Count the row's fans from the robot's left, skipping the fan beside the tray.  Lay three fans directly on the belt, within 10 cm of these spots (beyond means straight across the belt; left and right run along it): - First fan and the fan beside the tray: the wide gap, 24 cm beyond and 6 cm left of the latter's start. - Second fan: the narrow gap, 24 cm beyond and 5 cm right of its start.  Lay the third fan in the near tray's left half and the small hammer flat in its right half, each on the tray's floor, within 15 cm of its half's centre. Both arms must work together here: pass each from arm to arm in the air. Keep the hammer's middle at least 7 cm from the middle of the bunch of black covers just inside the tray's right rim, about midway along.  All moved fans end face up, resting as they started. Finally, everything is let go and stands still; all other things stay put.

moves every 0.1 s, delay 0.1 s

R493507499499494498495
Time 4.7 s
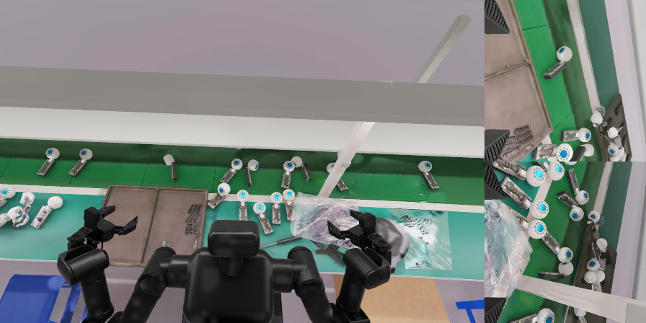C557 R608773362467558575591498541108e594788263 L388776364532557576592502460108e398782255

R486515497498488496495
R477525495496481496484
R471531494495476494486e503482473
R469535493494474493479e510475471
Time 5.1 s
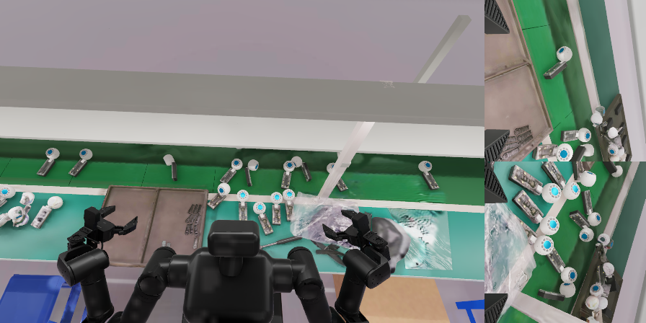C557 R599781361454563563576492564096e594786259 L388776364532557576592502460108e398782255

R469538490493473492485
R467537492494472493480
R467536493494472493486e528472494
R468536493494472492480e536466499
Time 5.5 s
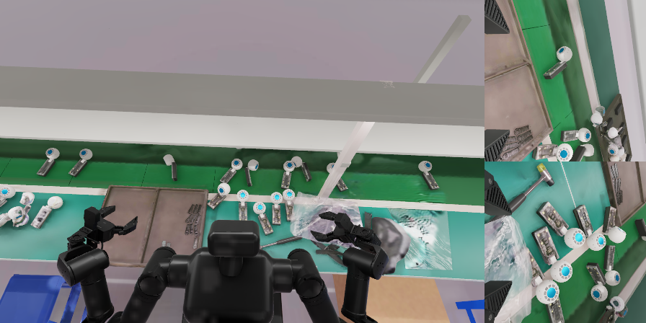C557 R588793358443572541549489587076e599778254 L388776364532557576592502460108e398782255

R468537489493472492485
R468536490493472492480
R468535492494472492485e541469529
R469533493494473492480e541466536
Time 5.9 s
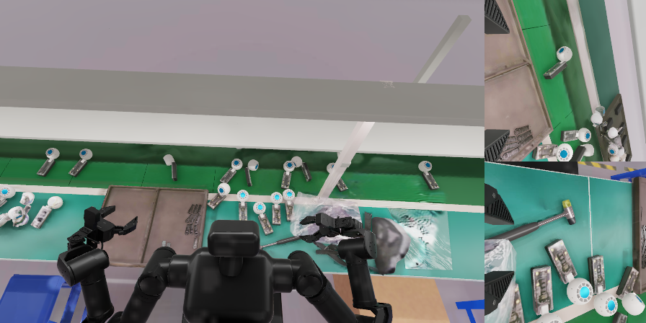C557 R575807355442581512509492599055e613768260 L388776364532557576592502460108e398782255

R471533490493474492485
R478525493496481495488
R485517496497486496493
R494509498498493498500e511486518
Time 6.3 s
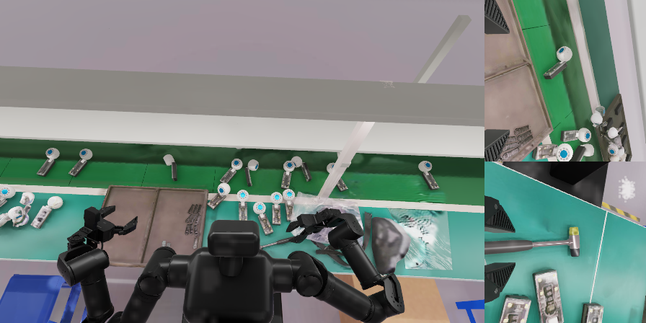C557 R564819352450586489477499597037e624758274 L388776364532557576592502460108e398782255

R499502500e505491507
hold
hold
hold
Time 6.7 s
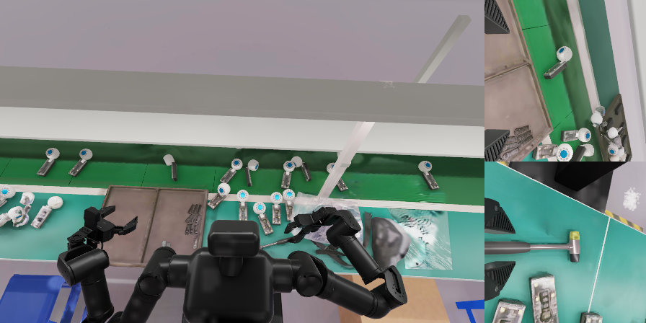C557 R563820352452586487473500596035e627755278 L388776364532557576592502460108e398782255

R497506499
R494511499
R491518497
R490521497
R492521497
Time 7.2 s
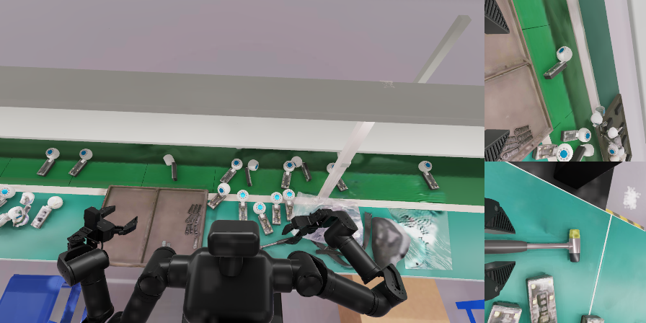C557 R560825351451586487474500596035e627755279 L388776364532557576592502460108e398782255

R494520498
R497517499
R499515499
R500511500
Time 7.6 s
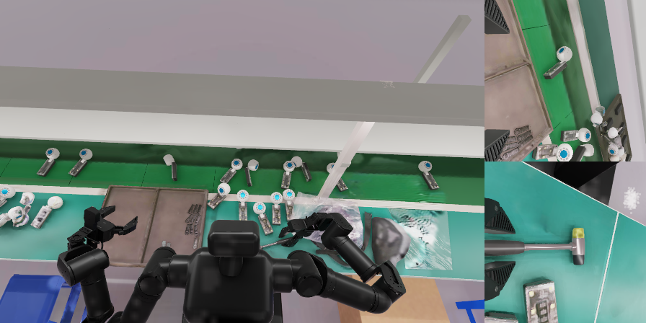C557 R558834351451586487474500596035e627754282 L388776364532557576592502460108e398782255

R501508500
R501504500
hold
hold
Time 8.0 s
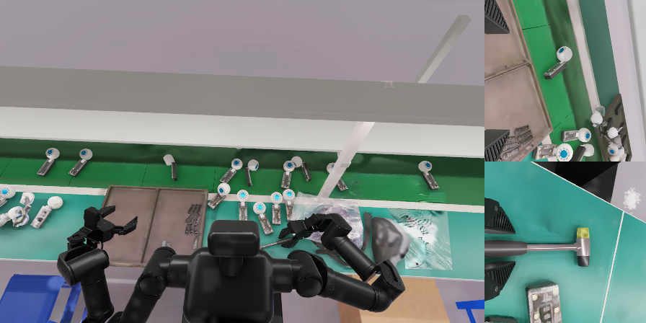C557 R558835350451586486474500596035e628755283 L388776364532557576592502460108e398782255

hold
R500500500501500500473 L510502501499503501500
R500499500500500500473 L520505502499505501500
R499498500500500500480 L534509504498509502488
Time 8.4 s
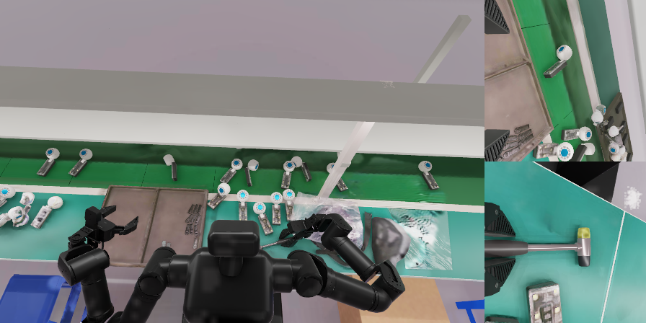C557 R558836350452586487474500596022e627755282 L391776365534557575590503457108e398781255

R498498500500500500486 L541511504497511503488
R493496499500500500486 L546512505496512503483
R488493498500500500486 L546512505496512503488
R476490495 L547512504497512503486
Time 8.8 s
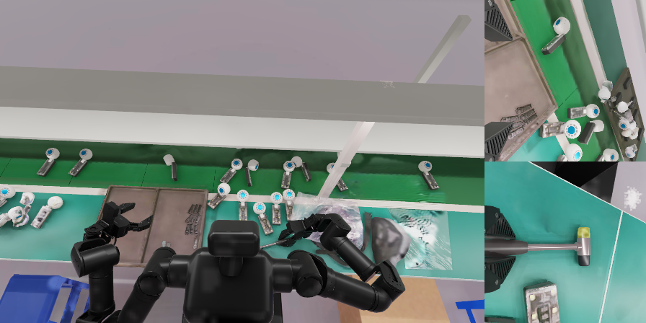C557 R557835350452587486474501597022e628755283 L405780367541562567584504446094e395780257

R468489493 L547512504497512503490
R463483495 L547511504496512503486
R462478499 L547511504497513503490
R465466509501497500490 L547511504497513503486e480491527
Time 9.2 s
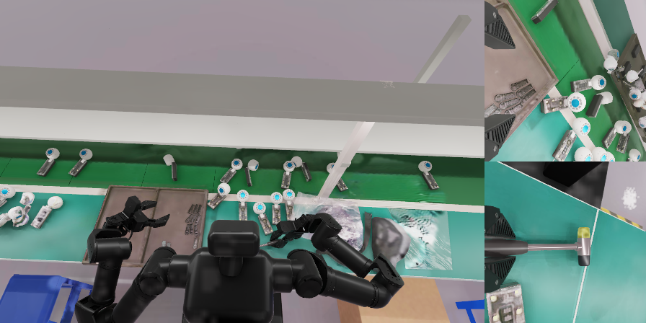C557 R545830347452587486475501597022e628755288 L424785370548567557574505433079e389779264

R469456516502497500490 L547512503496512502490e479490533
R468458529503497500490 L545511503497512503486
R463465533502497501490 L545511503497512503490
R456476540503497501490 L546511503497512503486
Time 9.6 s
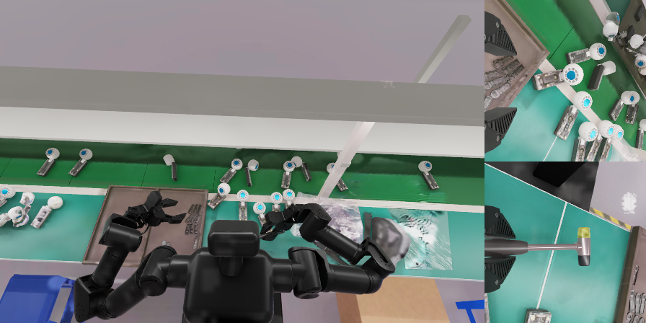C557 R530815354453587483472503596022e622762306 L444790372554572544560504420062e380775281

R451485544503497502490 L545511504497512503490e488487554
R449492542502497502490 L545511504497513503487e490483556
R450495543 L542510506497512504490
R452496539501498500490 L542510504496511503486
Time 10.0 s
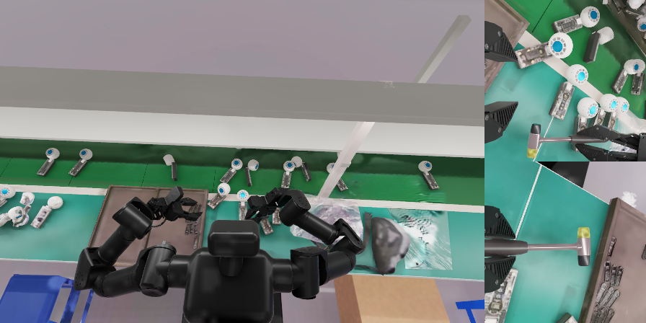C557 R510812371453587484469500595022e606773328 L463794375557576531545502411047e377771302

R455495538 L541509505497511503490e509488554
R465496529500498500490e471492535 L532508503498509502491e507487540
R475496521e482489525 L520507503499506502495
R489497512 L511504501499503501500
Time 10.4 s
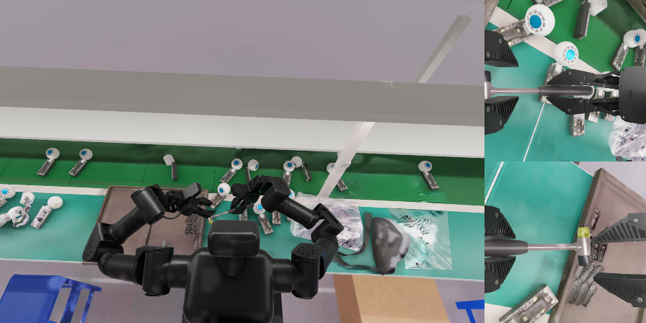C557 R496811382453587483467501594022e593773342 L475797377558578522534501406036e379768318

R496497504 L504501499
hold
hold
hold
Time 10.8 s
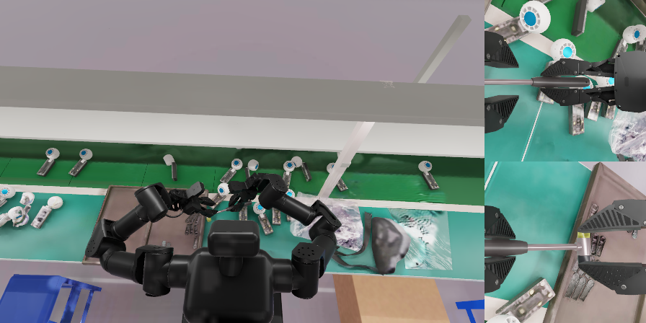C557 R495811383453587483467501594022e591772344 L476797377558578521533500406035e380768321

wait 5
L503508501
L506514502
L510522501
L512525502e500500500
L512523501e499498501
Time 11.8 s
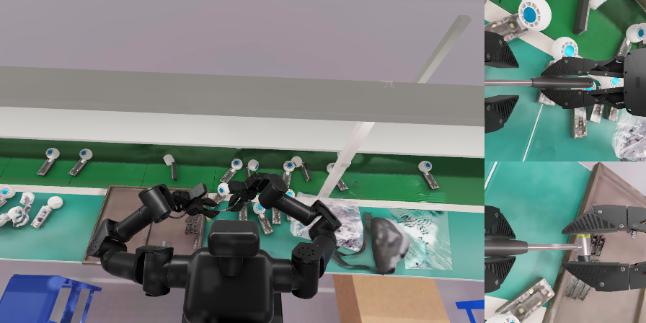C557 R495811383453587483467500594022e591772344 L479804378558578521533500406035e381770320

L508519503
L506511502500500500465
L505505501500501499464
L502501502500500500475
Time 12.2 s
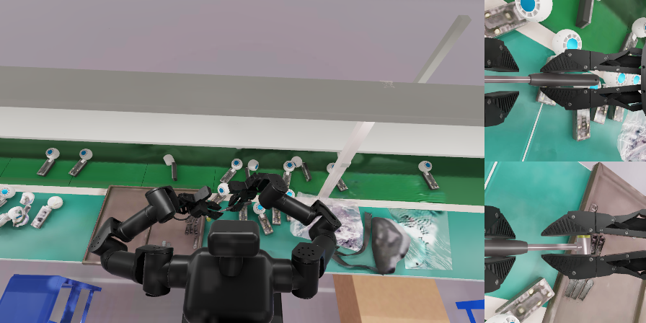C557 R495811383453587483467501594022e591772344 L483810379559579520533500406017e381770321

L501500500500500500491
L501500500500500500491e497495501
L501500500500500500491e497495501
hold
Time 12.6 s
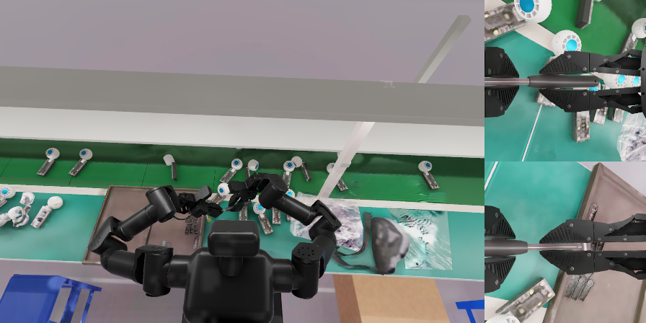C557 R495811383453587483467501594022e591772344 L483810379558579520533500406010e381769322

hold
hold
R499500500501500500540
R499500500501500500540
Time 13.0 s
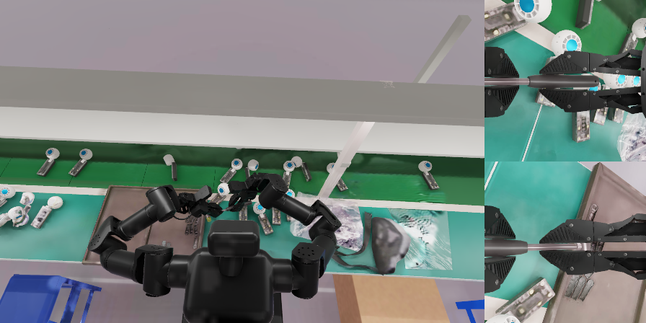C557 R495810383453587483467500594025e591772344 L483810379558579520533499406010e381769322

R503498500500500500533
R505496501500500500515
R513487504500500500505
R519480506e516481503
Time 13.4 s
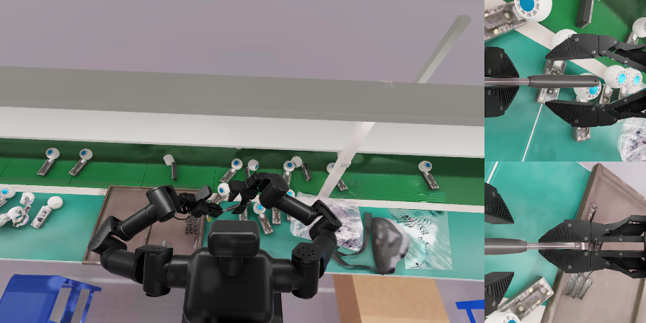C557 R496808383453586483466500594060e593770344 L483810379558579520533499406010e381769322

R519480508e517479503
R518483508
R510492503
R504498502
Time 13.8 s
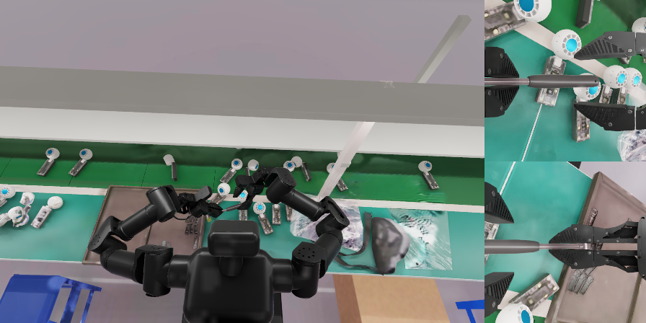C557 R502801386453587483466500594061e597765345 L483810379558579520533499406010e381769322

hold
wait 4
R511502498502494498500 L485501499500495500491
R522504497505488496500 L470502498500490500491
R537506499509482493500 L450503499500484500491
